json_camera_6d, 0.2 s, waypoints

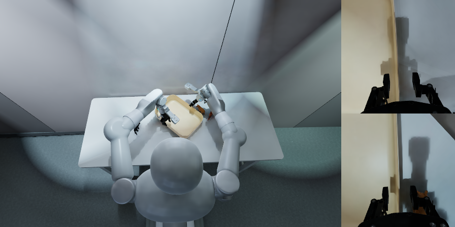R 168 -78 1380, -27 23 93, 67 -66 36, 34. L -24 64 1302, 20 61 76, -66 66 -36, 35. Camera 1294, -1 -49 -87
{"right": {"position": [0.168, -0.078, 1.380], "rotation": [-0.696, -0.718, -0.021, 0.666, -0.655, 0.357], "gripper": 0.034}, "left": {"position": [-0.024, 0.064, 1.302], "rotation": [0.722, 0.435, -0.539, -0.663, 0.658, -0.357], "gripper": 0.035}}

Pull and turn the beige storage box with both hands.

{"right": {"position": [0.165, -0.069, 1.405], "rotation": [-0.704, -0.710, 0.018, 0.666, -0.652, 0.363], "gripper": 0.034}, "left": {"position": [-0.017, 0.076, 1.325], "rotation": [0.736, 0.480, -0.478, -0.662, 0.657, -0.360], "gripper": 0.034}}
